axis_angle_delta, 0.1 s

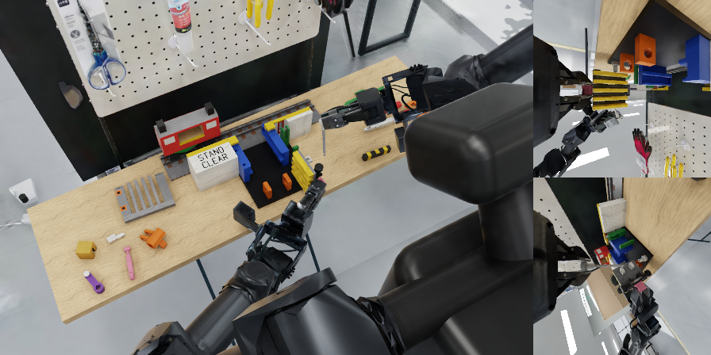R 490 -109 278, 33 88 -35, -77 46 44, 19. L 388 -33 181, 51 -86 -1, 0 -1 100, 20. Camera -75 335 1080, 50 -26 -83, -45 -89 0

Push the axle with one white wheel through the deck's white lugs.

right position: -0.6 1.1 0.8; rotation: 0.02 -0.69 0.72 9.0; gripper: 0.0
left position: 0.1 0.0 0.3; rotation: -0.88 -0.47 -0.09 0.4; gripper: 0.0
